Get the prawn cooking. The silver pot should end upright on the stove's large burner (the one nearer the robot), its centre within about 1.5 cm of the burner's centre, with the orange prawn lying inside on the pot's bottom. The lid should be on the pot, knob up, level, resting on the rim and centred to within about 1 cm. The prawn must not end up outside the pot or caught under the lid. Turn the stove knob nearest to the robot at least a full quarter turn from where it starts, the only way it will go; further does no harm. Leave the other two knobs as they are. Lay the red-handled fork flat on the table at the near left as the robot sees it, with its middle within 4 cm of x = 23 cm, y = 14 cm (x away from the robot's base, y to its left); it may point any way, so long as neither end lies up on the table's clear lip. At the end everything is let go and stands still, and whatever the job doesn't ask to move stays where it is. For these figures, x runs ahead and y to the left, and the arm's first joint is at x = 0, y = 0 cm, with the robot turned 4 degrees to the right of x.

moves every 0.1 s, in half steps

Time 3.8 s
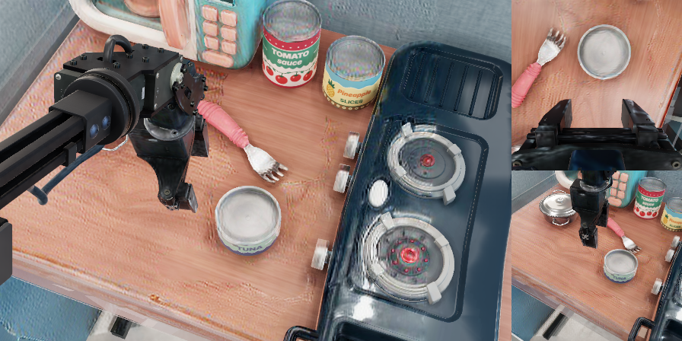C560 R484633325507600505485506401051

R486500512498516500500
R472506520494530501500
R445502540495550503500
R426502553495568505500
R413504559495572507500
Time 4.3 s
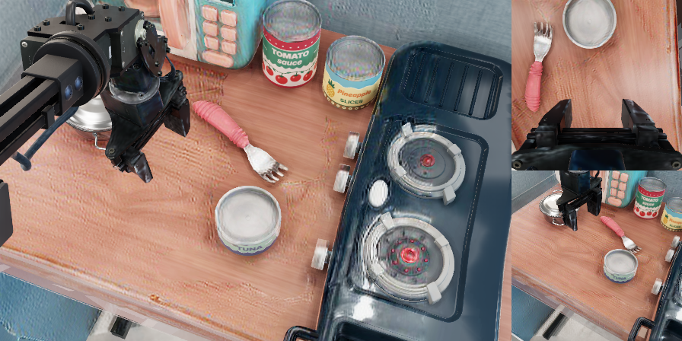C560 R474631333505600502440504420051

R411504560495572507500
R424526552497566506500
R436548544499562506500
R465560517493548505500
R488560496491532503500
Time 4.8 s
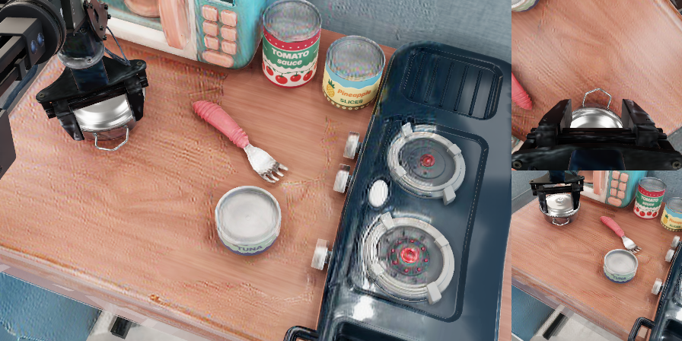C560 R461635343500600501407501464051

R497542491492516501500
R499526494494506499500
R499518494
R499516494
R499514494
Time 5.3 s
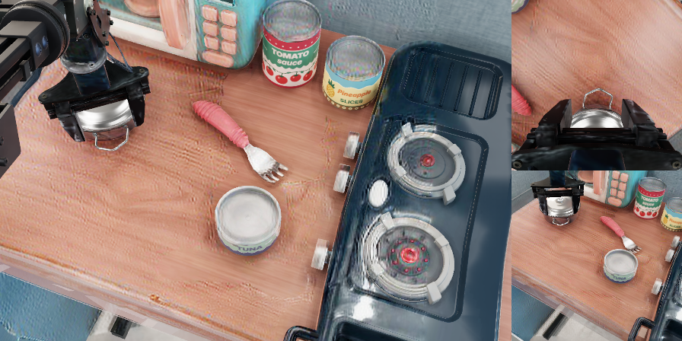C560 R461637344500600501405500468051

R499514496
R501512496
R500508498
R500504498
hold
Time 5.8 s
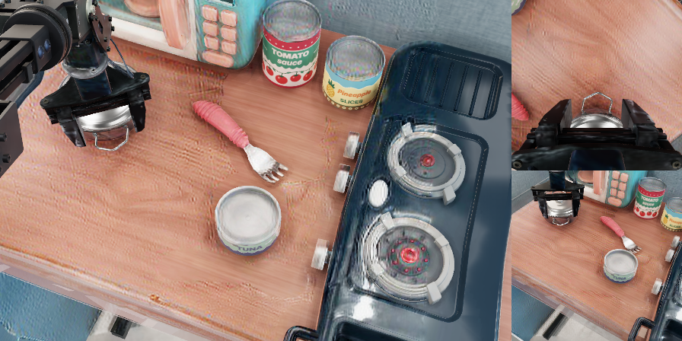C560 R461639343500600499405500469051

hold
R498512500
R498522500500498498500
R496536499
R494544499
R496538497
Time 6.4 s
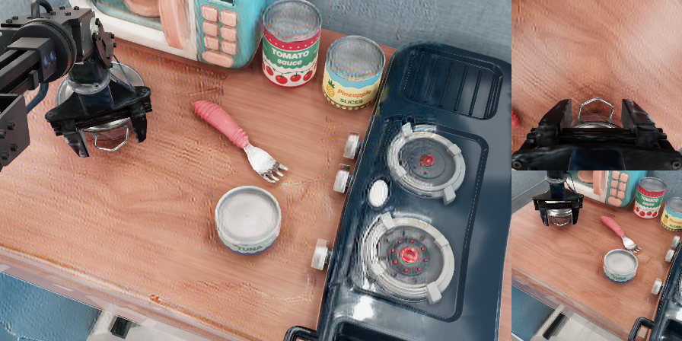C560 R461646344500600500405500469051

R498528498
R498512500500498500460
R498504500500498500460
R498500500500498500462
R498500500500500500462
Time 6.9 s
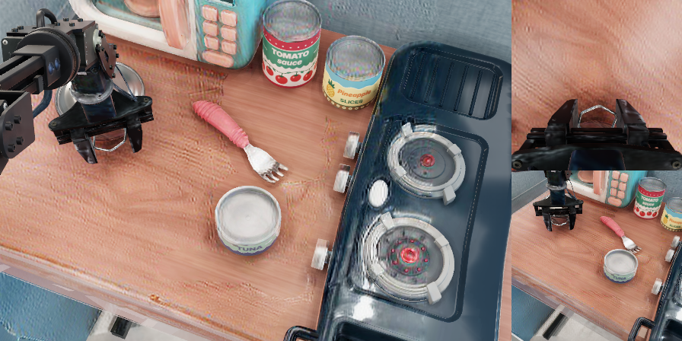C560 R461648343500600500405500469039

R498500500500498500463
R499472506502498500490
R499446508504500501490
R499438506
R499438508506500499490
R500454512508498499490
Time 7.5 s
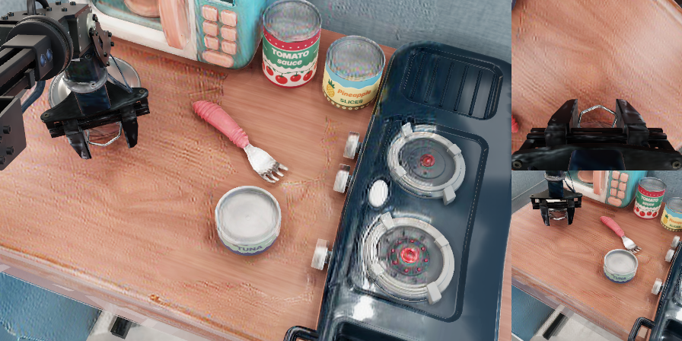C560 R460642342500600497405499469039

R500472510506498501490
R501482506
R501484506
R501486508
R503486509
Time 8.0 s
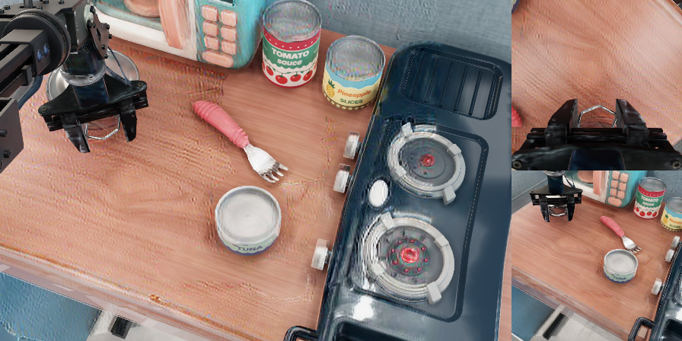C560 R460641342500600497405499469039

R501490504
R500492502
R502494502
hold
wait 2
R512500488500498500490
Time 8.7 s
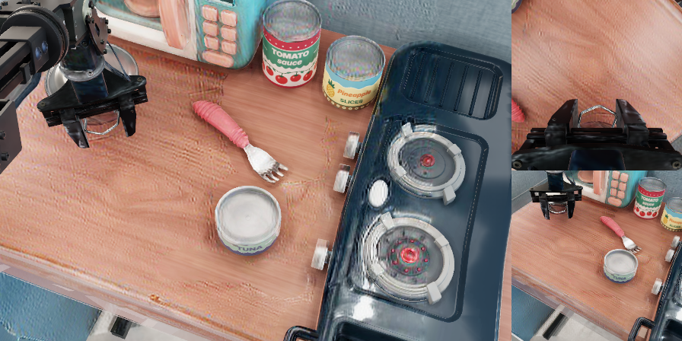C560 R460639343500600499405499468039

R525502474496496499490
R547494459
R566488454498500500490
R588478446
R601472440500504500490
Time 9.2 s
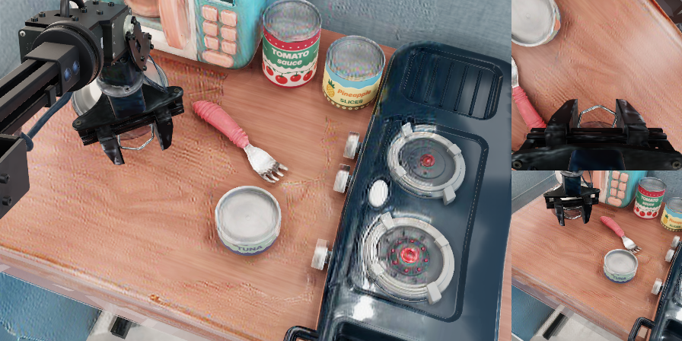C560 R473635335500600499408500461039

R606474434
R608476433500506502490
R612476435502506500490
R617474440502506498490
R614488434500508500490
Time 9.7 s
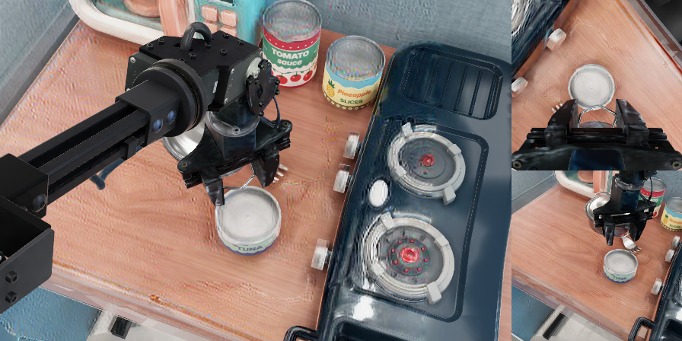C560 R497630320501600498410500457038

R611502427496508501490
R611504429498506502490
R611506427497506504490
R610510425497508504490
R610514425497508504490
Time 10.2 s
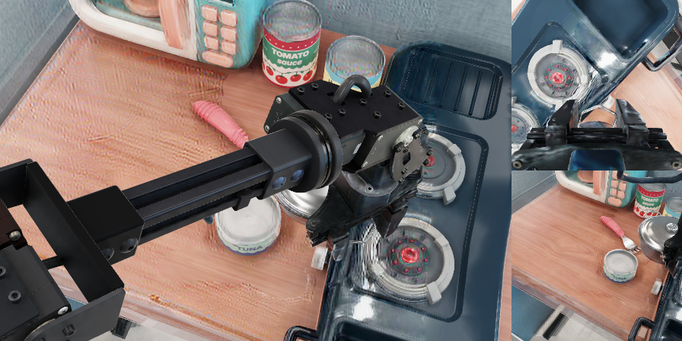C560 R523627306502600499411501455038

R603516428497508504490
R595520428497506504490
R568536446497506504490
R542552464499506504490
R513554480499504506490
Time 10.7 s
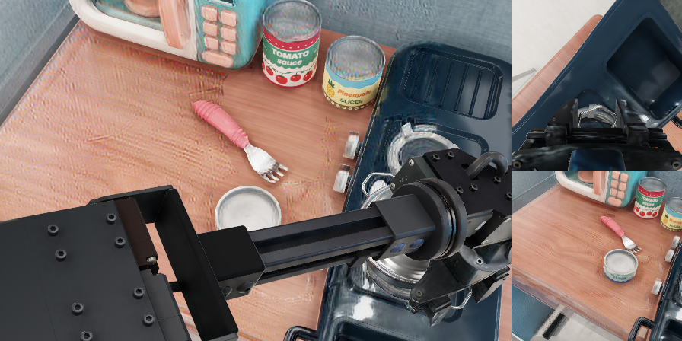C560 R540632294501600497410500456038

R496548487497504508490
R491534492497502506490
R494520497
R496514497
R494514497
R494514497
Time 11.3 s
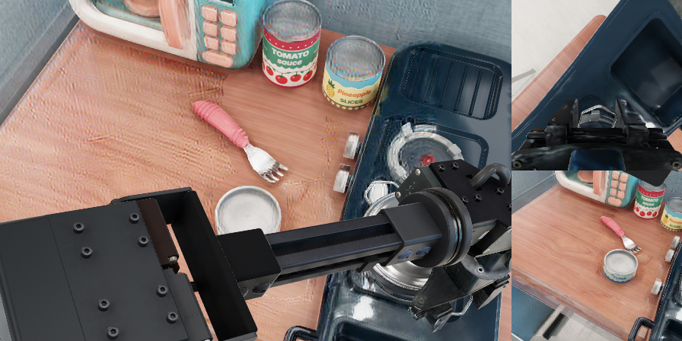C560 R541635294501600498410500456038

R496514497
R496510499
R496508499
R498506500
R498504498
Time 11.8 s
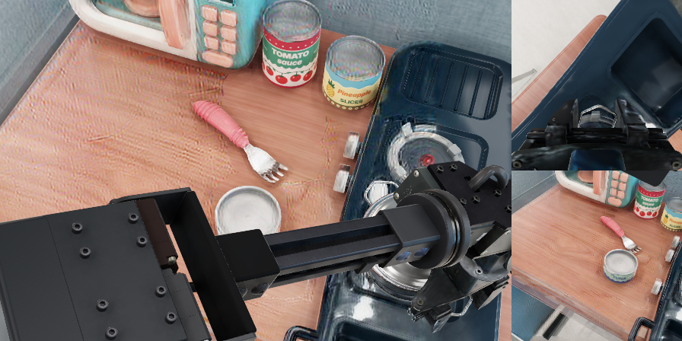C560 R541635294502600498410501456038

R498506498
R498504500
hold
R498504500
hold
R498504500
hold
R498502500500500502514
R500500498500500500514
R500504500500500500512
R502494500
R504490503
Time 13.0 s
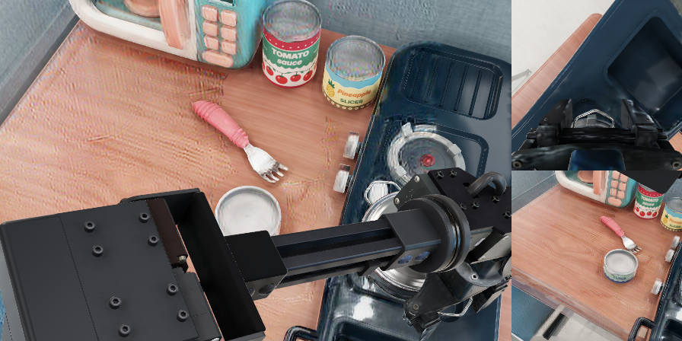C560 R540637294499600497410498456051

R504490503
R502494500
R508470501503500496500
R514444502503500492500
R511418498
R511396494
R464424512491482507492
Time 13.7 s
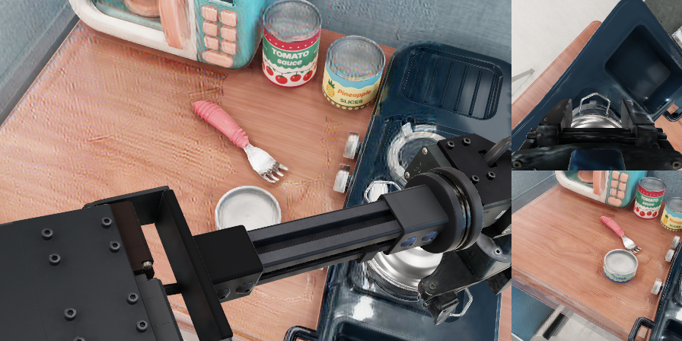C560 R539624293498600496410497456049

R418460533479462517492
R392490555474448522494
R380506574472438524500
R382532576469436527500
R388550577468436531500
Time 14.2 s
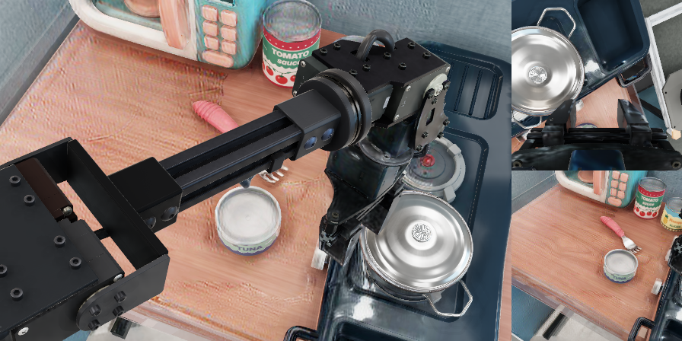C560 R516623306486595473438470428042

R440578571471436528500
R487606565471436526500
R506608525476456522500
R504598490481476517500
R502566476490490509500
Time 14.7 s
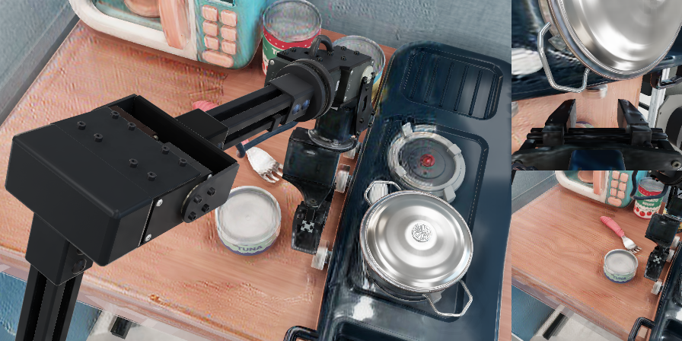C560 R512644314484585450475448418042

R501542480
R503520484
R503508492
R503504496
R501504496
R500502498
R500504498
R503502496
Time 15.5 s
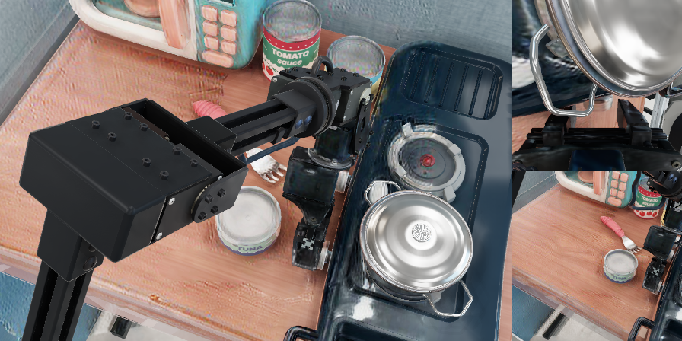C560 R512647312484585450476447418042

hold
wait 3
R505498505500502498500
R511496508503502496500
R509496506503502496478
R506496503500502498478
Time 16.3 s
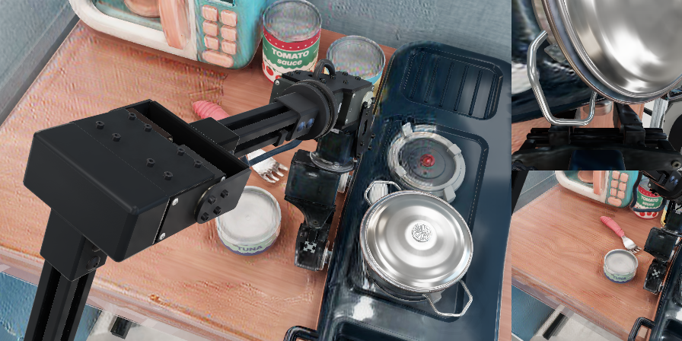C560 R512648312484585449476447419031

R504496503500502498487
R503498505502502498492
R503498505502500498492
R504498503502500498492
R498494500517502495490
R494490497534502491490
R498490498560502481490
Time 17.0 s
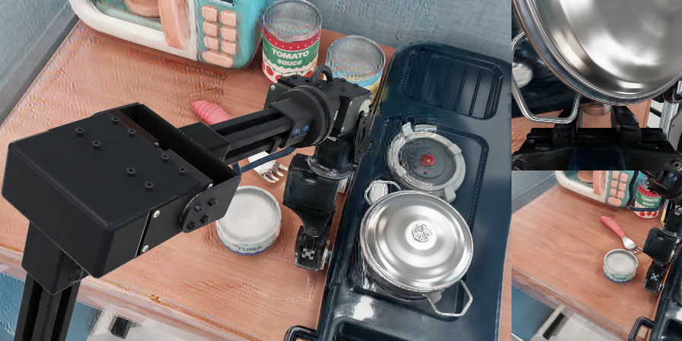C560 R512648312488592462474461412029

R501490496573502476490
R503490494578502472490
R503492494576502472490
R501492494565502476490
R503492492554504480490
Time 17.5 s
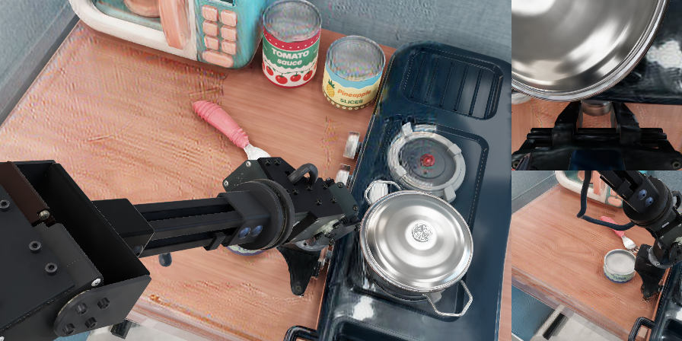C560 R513648313508596526473527408029

R503492494537502486490
R503494494524504490490
R501494496511502494517
R501494496502502498517
R498494498502500500513
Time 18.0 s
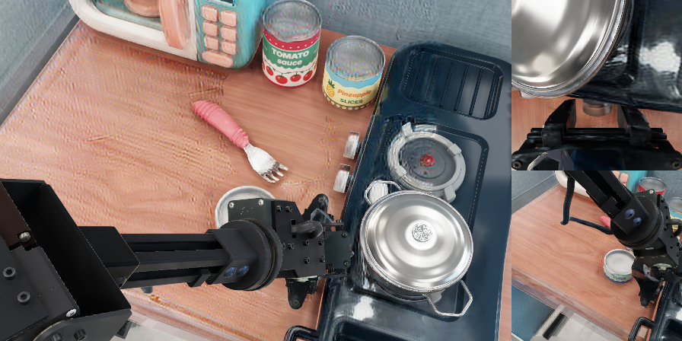C560 R513647313514591540474542413044

R498496500
R498496500
R496498499
R496498499
R499494506483500505500
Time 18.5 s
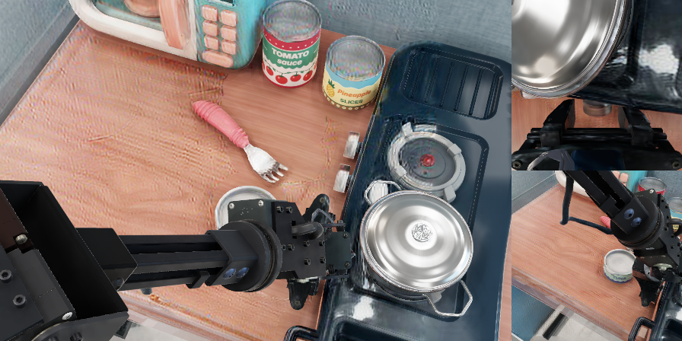C560 R513647312513592537472540413045

R498494512467500513500
R501490518438496520500
R501494520415496526500
R499510520406492529500
R496524513406494529500
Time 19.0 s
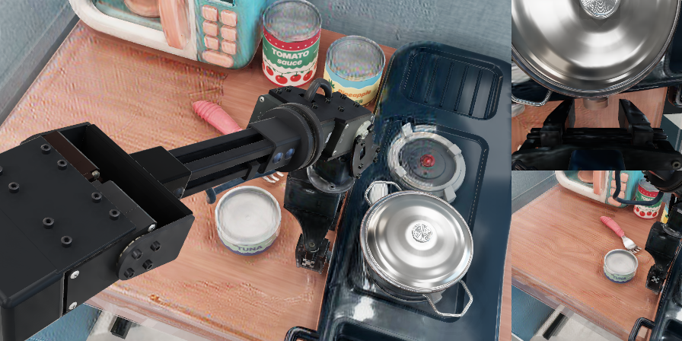C560 R513643312493597475469474408045

R491532503429496523500
R492532497455496515500
R494518497478500509475
R498510502491500503475
R498506502496500501485
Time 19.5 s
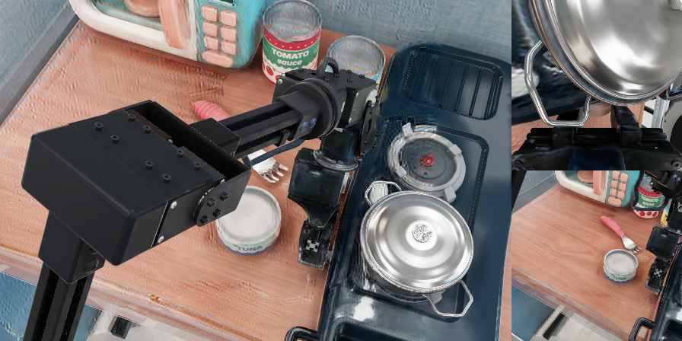C560 R513647312484585450474448419029

R495504503498500500492
R498504502498500500492
R500504502498500500492
R496500497517498497490
R495496491534498493490
R499496492559500483490
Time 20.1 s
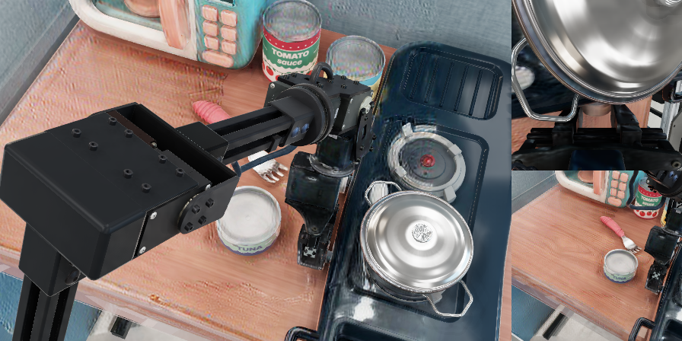C560 R513647312490592463472462412029

R501494494573500477490
R503494494577500474490
R503494492577500474490
R505494493567500477490
R505494493554502480490
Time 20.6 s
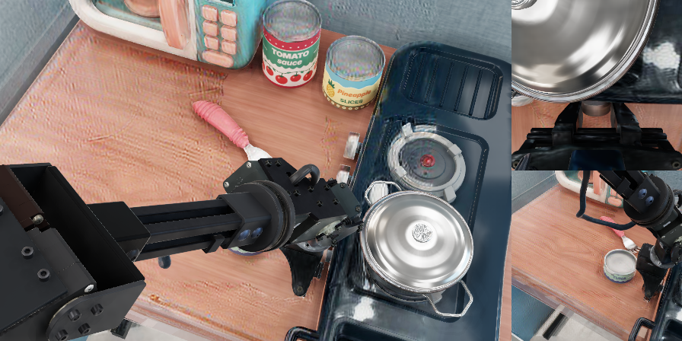C560 R513647312509596526471527408029

R505494495537502486490
R505496495524502488490
R503500494511500494490
R503500496
hold
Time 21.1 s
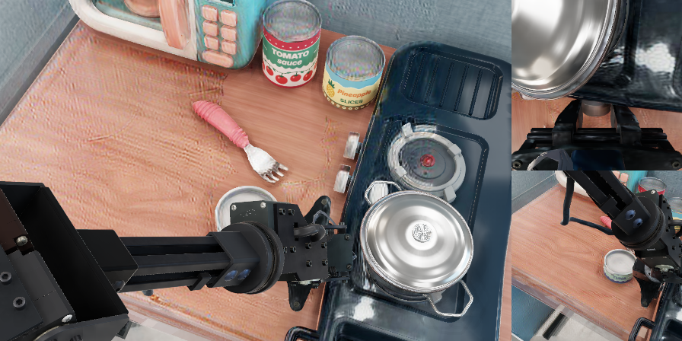C560 R513647312513591540473542414029

hold
hold
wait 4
R500498498500500498518
R500500498500500498518
R498500500500502502513
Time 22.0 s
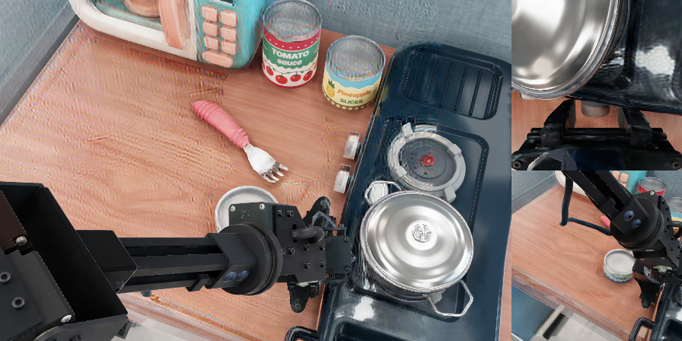C560 R514647312514590540475543413044

hold
hold
hold
hold
R497484508487500506500
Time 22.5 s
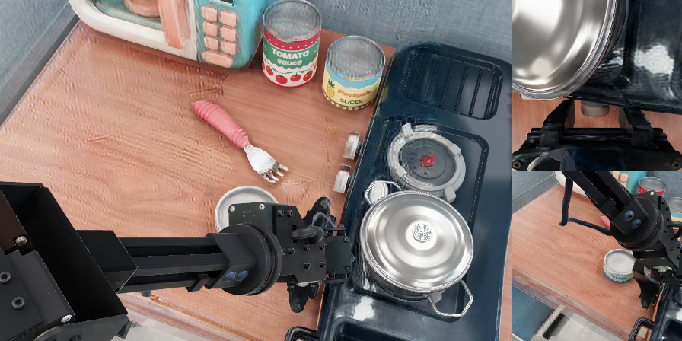C560 R513647311513592538471540413045

R496468513472500510500
R482460523455496513500
R469458529444500517500
R452470569466510511500
R442484606489520502500
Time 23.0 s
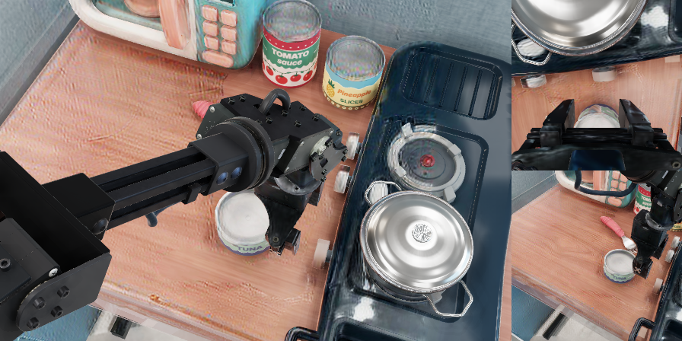C560 R507638319503600507456508411045

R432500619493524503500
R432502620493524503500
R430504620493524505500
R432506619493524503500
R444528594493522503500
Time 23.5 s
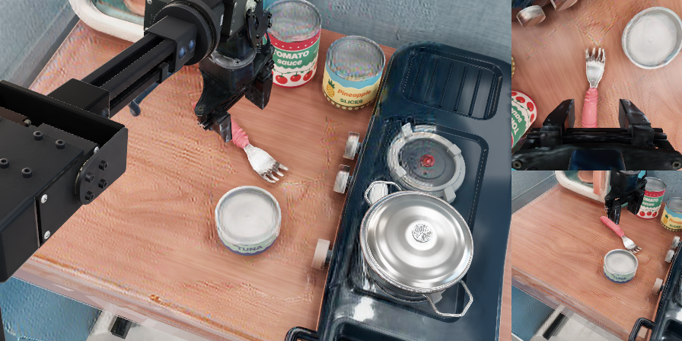C560 R493635347502600504432504427045

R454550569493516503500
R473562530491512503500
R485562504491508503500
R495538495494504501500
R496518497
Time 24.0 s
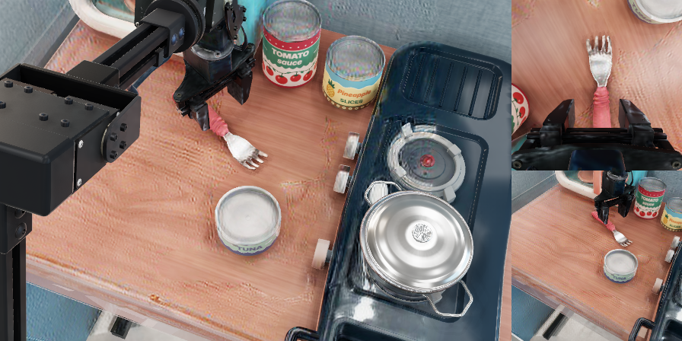C560 R489644353500600501425501434045

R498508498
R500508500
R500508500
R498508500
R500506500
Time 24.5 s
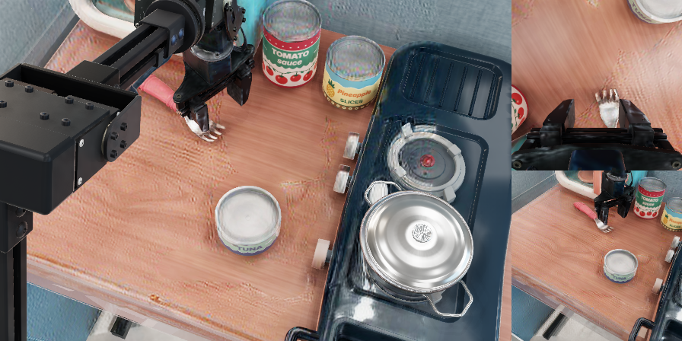C560 R489645353500600500425500433045

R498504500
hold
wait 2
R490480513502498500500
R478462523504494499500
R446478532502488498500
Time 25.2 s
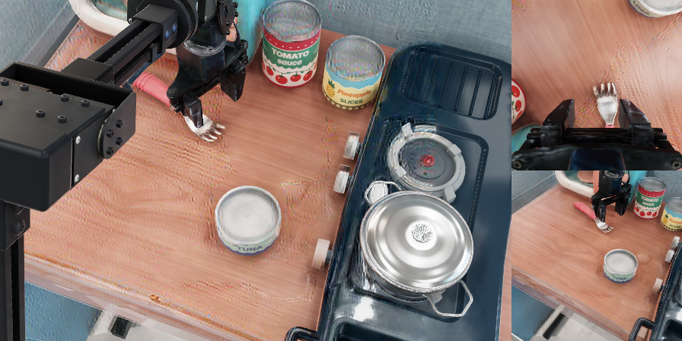C560 R486643355500600501426501432045

R420496544500482500500
R428532529496484501500
R449562512496488501500
R478558500496494501500
R496538497
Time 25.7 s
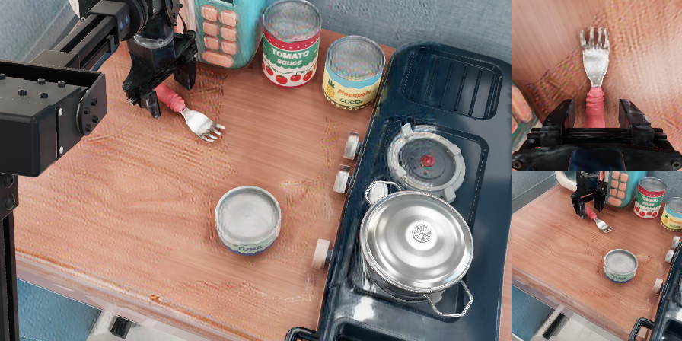C560 R474650361500600501434501425045

R501520496498500500460
R501508496498500500460
R501502496498502502468
R503502496500502500480
R502502498500500500480
R500500498498500502480
R502474502502500500490
R503448509506500499490
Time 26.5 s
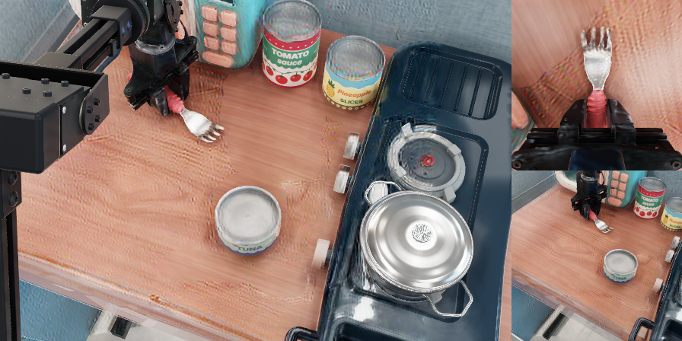C560 R474651361500600500433500425021

R503442507
R501442506
R501458506
R501476506
R501484506
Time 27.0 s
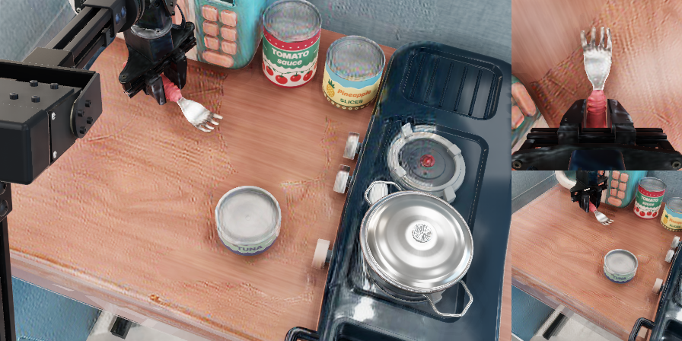C560 R474645361500600500433500425021

R501486506
R501486504
R501488504
R501490504
R502492502
R500496500
